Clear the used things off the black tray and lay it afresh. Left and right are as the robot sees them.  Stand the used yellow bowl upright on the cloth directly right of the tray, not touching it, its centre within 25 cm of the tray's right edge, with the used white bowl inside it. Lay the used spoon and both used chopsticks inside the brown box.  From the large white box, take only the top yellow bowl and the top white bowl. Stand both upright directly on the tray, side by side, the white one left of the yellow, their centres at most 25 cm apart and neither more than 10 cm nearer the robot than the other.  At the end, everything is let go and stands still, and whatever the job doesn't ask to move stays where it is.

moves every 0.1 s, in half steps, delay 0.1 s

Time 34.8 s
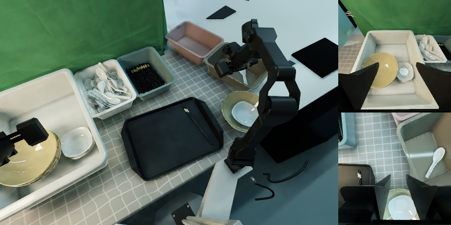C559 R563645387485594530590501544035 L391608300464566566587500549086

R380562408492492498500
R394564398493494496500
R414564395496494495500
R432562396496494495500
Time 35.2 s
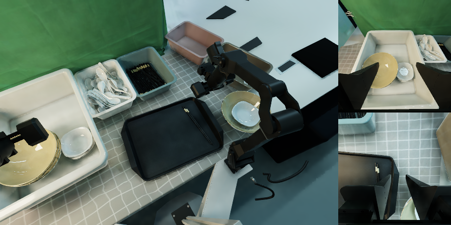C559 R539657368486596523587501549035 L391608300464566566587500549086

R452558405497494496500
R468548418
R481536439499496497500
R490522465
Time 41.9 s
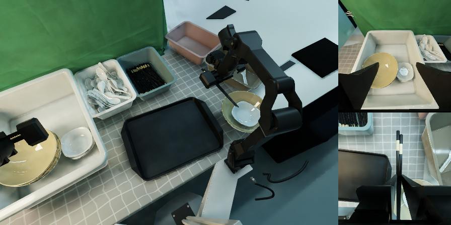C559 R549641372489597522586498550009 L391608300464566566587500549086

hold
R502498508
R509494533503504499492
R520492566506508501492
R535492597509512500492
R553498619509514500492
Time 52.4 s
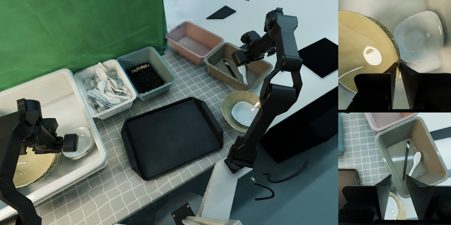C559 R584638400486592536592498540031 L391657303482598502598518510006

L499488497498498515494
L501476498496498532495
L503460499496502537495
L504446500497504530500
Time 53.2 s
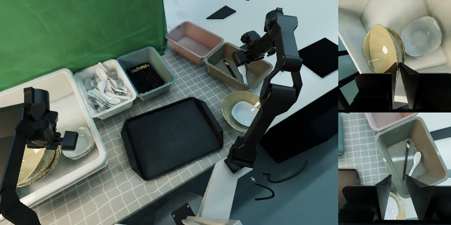C559 R584638400486592536592498540031 L392638302458591502591542501004

L532396479504534509500
L555404480505536507500
L571422487510534506496
L573430488518532505496
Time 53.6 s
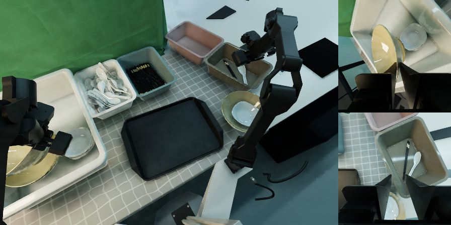C559 R584638400486592536592498540031 L398620299455588514587547484004

L572434490521532507496
L570436489522532505496
L559444492520528504496
L550452493517522503496
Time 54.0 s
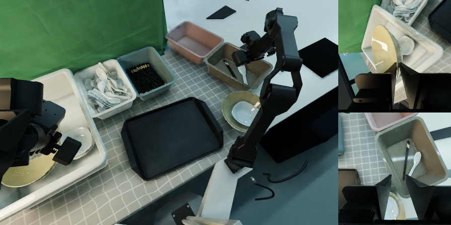C559 R584638400486592536592498540031 L415605296458583537579553470004

L527474497511512501496
L508490498
hold
hold
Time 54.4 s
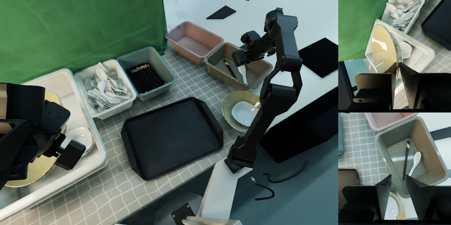C559 R584638400486592536592498540031 L420601296461580545576556467004

hold
L498496499
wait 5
L505502507500502500496
L520510525499510502496
L542520548500522504496
L567534569499532506496
L591546583501540507496
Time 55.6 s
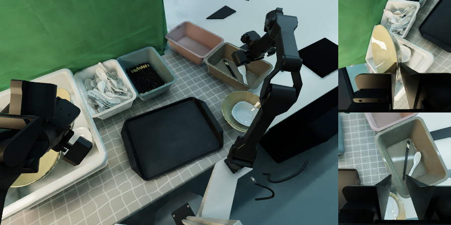C559 R584638400486592536592498540031 L425603302464579550571558460004

L616556588500548509496
L639564584500554512496
L659574572502558513496
L675582556505560512496
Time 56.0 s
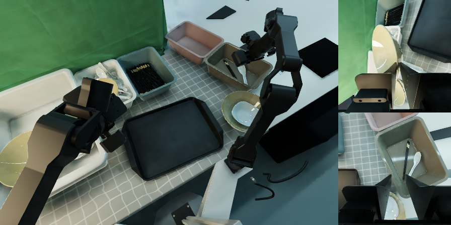C559 R584638400486592536592498540031 L449615319478577560550562439004

L685586534505560512496
L686588512505560512496
L680588490508558511496
L667584472509556509496
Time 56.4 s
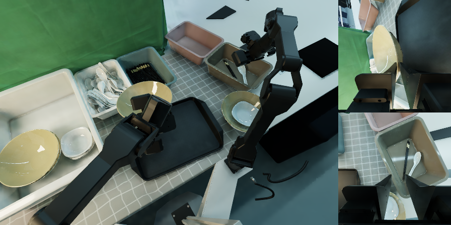C559 R584638400486592536592498540031 L486633324500574568515567427004

L650576457509550509496
L628568450507544508496
L601556451505536507495
L570542461506526506496
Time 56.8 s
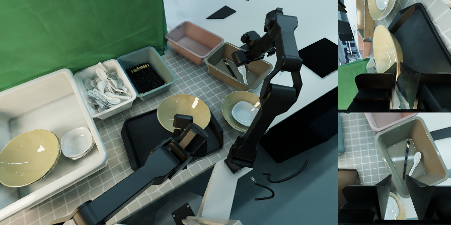C559 R584638400486592536592498540031 L514648315519571568487571431005

L540522477503516502495
L516510493
hold
hold
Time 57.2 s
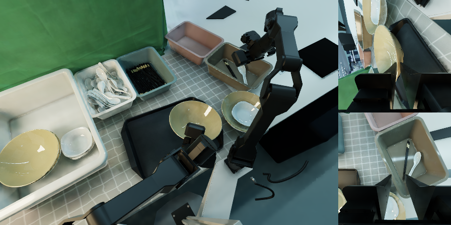C559 R584638400486592536592498540031 L521652311524570568479572434005

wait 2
L501512498
L500524500
L501526498
L501526498
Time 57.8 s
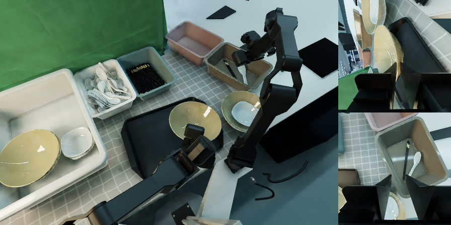C559 R584638400486592536592498540031 L521655311524570568479572434005

L501528498
L500522500
L498522495
L496526491
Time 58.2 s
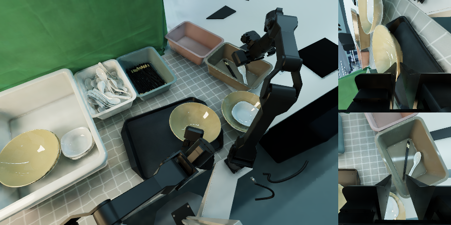C559 R584638400486592536592498540031 L521659311525569568479572434005

L495530488
L497530489
L498518492499500502524
L497510496499500502524
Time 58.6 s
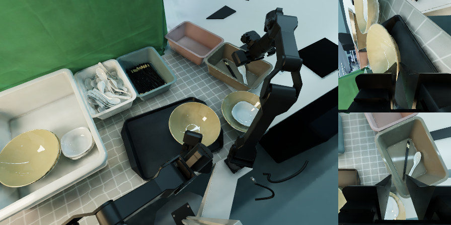C559 R584638400486592536592498540031 L521663309525569568479572434006

L498506499499500502520
L498506499
L498504499
L499504497
L487480474
L475454450497500501500
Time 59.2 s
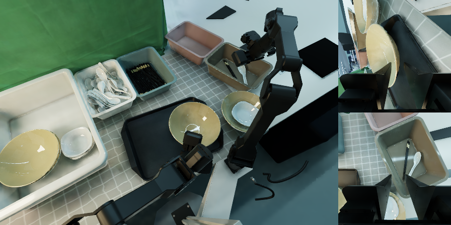C559 R584638400486592536592498540031 L521663309525569568479572434028

L448432450485500506500
L424426467474498510500
L411424475468498512500
L412428476465498513500
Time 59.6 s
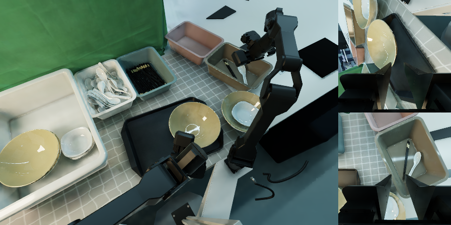C559 R584638400486592536592498540031 L509649301520578559477563426028

L410428477465498513500
L410426477465498513500
L411426478465500513500
L412428476465500513500
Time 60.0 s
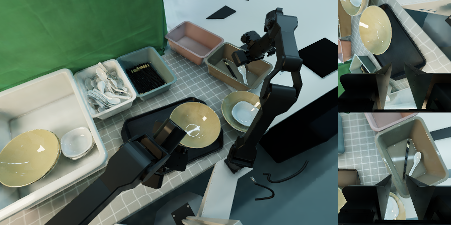C559 R584638400486592536592498540031 L491634297512591540474541413028

L434446484476500510500
L454462488486500504500
L480484496
L494496499
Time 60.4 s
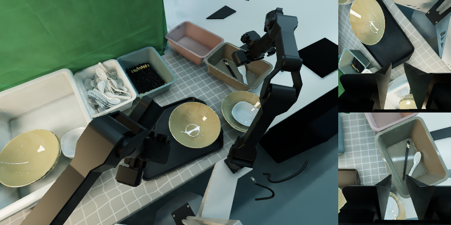C559 R584638400486592536592498540031 L479623294507596526473527408028

hold
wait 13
L495502504
L480510516499498502500
L455518535495494504500
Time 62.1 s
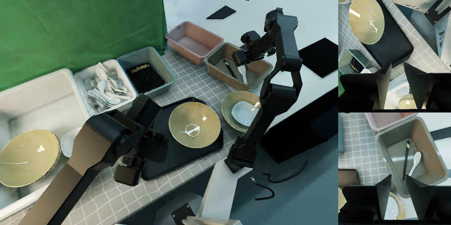C559 R584638400486592536592498540031 L478623294507597525473526407028

L433530550491494509500
L412538559487492507500
L391546560485492506500
L372550557485492503500
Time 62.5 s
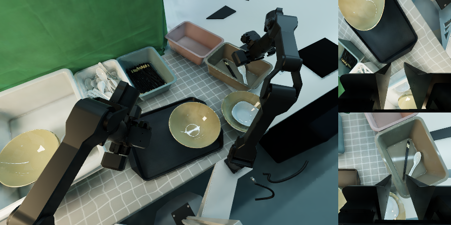C559 R584638400486592536592498540031 L463630304502598518477518404028

L358556549485492503500
L348558534484490500500
L344558521484490496500
L348554505486490492500
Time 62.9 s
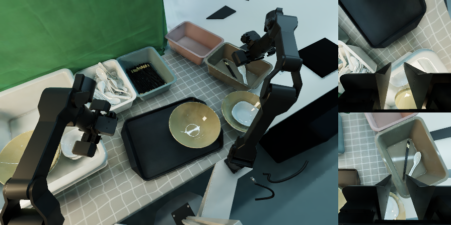C559 R584638400486592536592498540031 L434641313501600507484508402028

L361550491489492491500
L377546482490492492500
L397538479495494493500
L424530480497496494500
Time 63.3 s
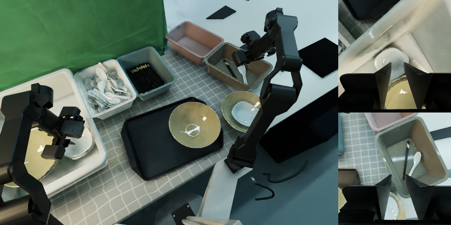C559 R584638400486592536592498540031 L409650312507600501490501400028

L457516487
L484506496
hold
hold
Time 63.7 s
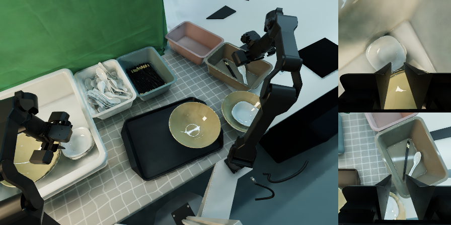C559 R584638400486592536592498540031 L399654309510600500492500400028

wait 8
L501510494498502503500
L501520487498506508500
L502526485497510510500
L499524486499510511500
L500520488498508508500
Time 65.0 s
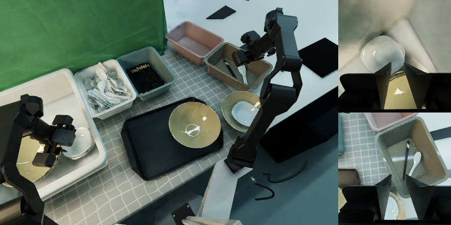C559 R584638400486592536592498540031 L399658306506600498488498401028

L500522491499506506500
L498524492500504504500
L499528490500504504500
L498526492500504504500
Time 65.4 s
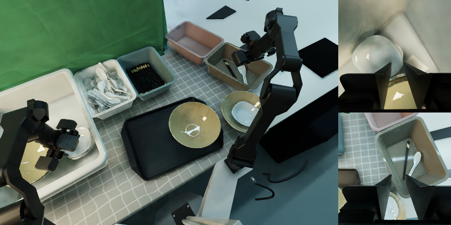C559 R584638400486592536592498540031 L399663304502600497484497401028

L497524496
L497524496
L497524498
L497526498
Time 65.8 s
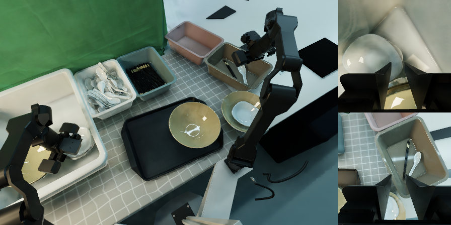C559 R584638400486592536592498540031 L399668303500600497482497402028

L498516499499500502472
L498506499499500502472
L499500502502500501486
L500502500500502500488
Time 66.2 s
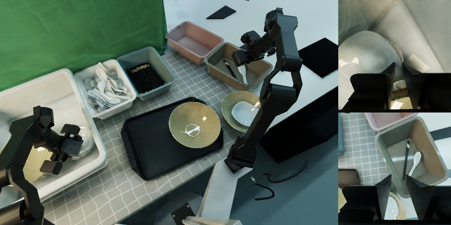C559 R584638400486592536592498540031 L399670303500600497482497402012

L501502498500500500489
L500500500500500500489
L507480495500494500490
L514456492503488499490
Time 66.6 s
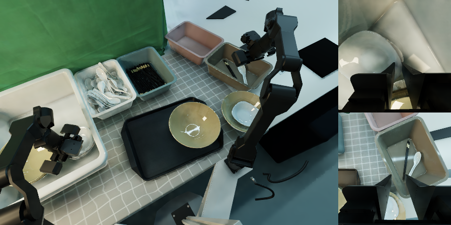C559 R584638400486592536592498540031 L399670303499600498483498402011

L526442487513480498490
L532440484522476498492
L532444479530480499494
L529444477537486500500
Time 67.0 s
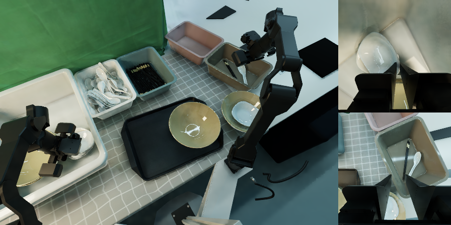C559 R584638400486592536592498540031 L403659300499600506496506400004

L525438471539494499500
L524430470541500500500
L528410474537502500500
L534392480530504500500
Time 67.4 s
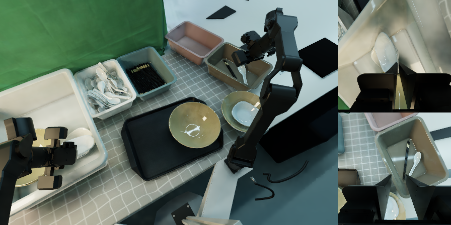C559 R584638400486592536592498540031 L408646295499595532500532405001

L558394494521508500499
L579406503514510499499
L591416509513512498499
L589416508512512500499
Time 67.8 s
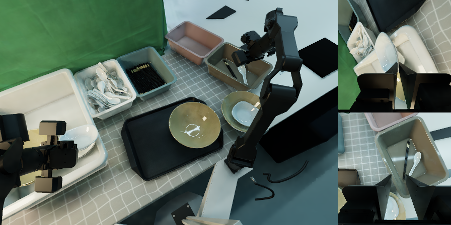C559 R584638400486592536592498540031 L421627294501589545495545411001

L576432508509510500499
L559446505507508499499
L528472504
L509490500
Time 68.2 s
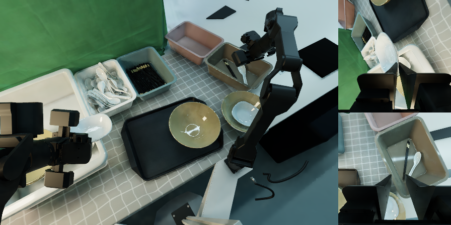C559 R584638400486592536592498540031 L434614296504587549490550414001

hold
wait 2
L504504505
L514516517
L528536532501500503499
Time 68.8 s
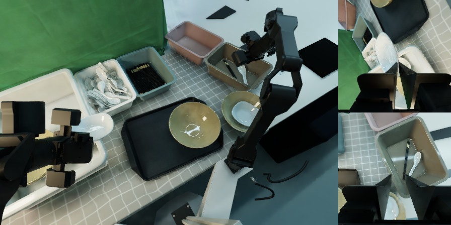C559 R584638400486592536592498540031 L436615297505587550489550414001

L544556540
L560572545502500505499
L574584544503500506499
L586592534504502505499
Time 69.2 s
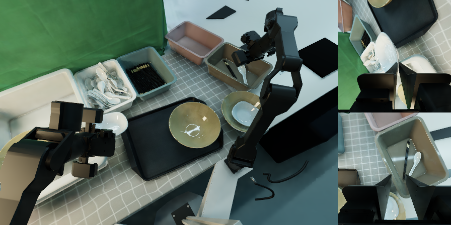C559 R584638400486592536592498540031 L446627304502587550488550414001

L591598521507500504499
L595598507510500503499
L591596493511502501499
L583586482512502500499
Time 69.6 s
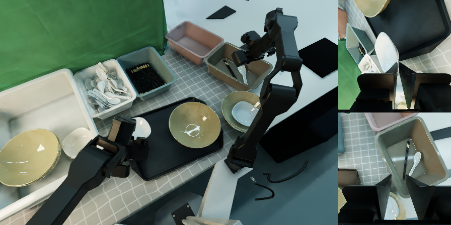C559 R584638400486592536592498540031 L462644308499585553485553416001

L570578473512502500499
L555560471510500499499
L539544476507500499499
L522526485
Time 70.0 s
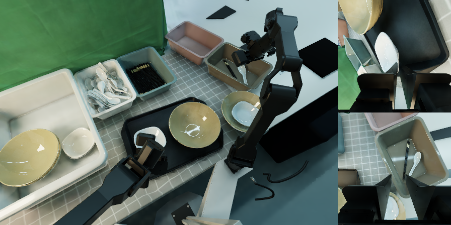C559 R584638400486592536592498540031 L477661302500580560483559421001

L508510493
hold
hold
hold
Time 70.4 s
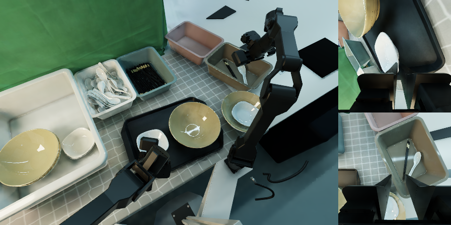C559 R584638400486592536592498540031 L479664301500579561483560422001

hold
L500512500
L500524500
L500530500
L500518500
L501518498
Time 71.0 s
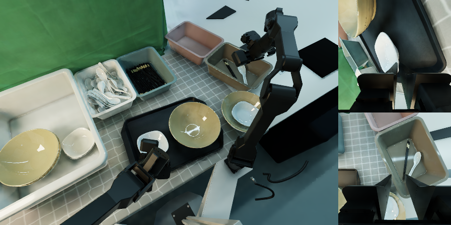C559 R584638400486592536592498540031 L478668301500579561484560422001

L501520498
L499526497
L499524497
L499516497500500500525
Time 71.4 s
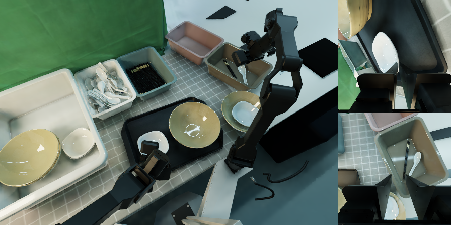C559 R584638400486592536592498540031 L478671300500579562484561422001

L500508500500500500525
L498504499500500500519
hold
hold
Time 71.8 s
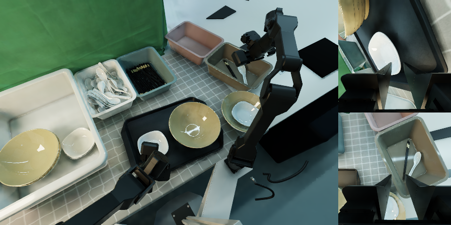C559 R584638400486592536592498540031 L478673300500579562484561422026

hold
hold
L500470479499502497500
L498442458
L495414456
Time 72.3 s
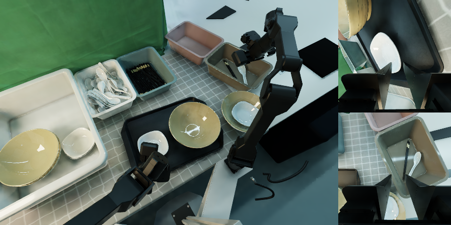C559 R584638400486592536592498540031 L478669298501579561483561422026

L490400465498500499500
L482390471
L477392471497498498500
L457404469495490497500
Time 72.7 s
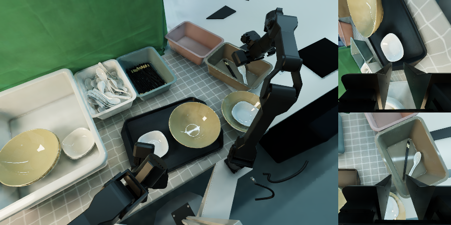C559 R584638400486592536592498540031 L476649291501579561484560422026

L439412470495482497500
L423426471492476498500
L415432471490474497500
L411434471490474494500
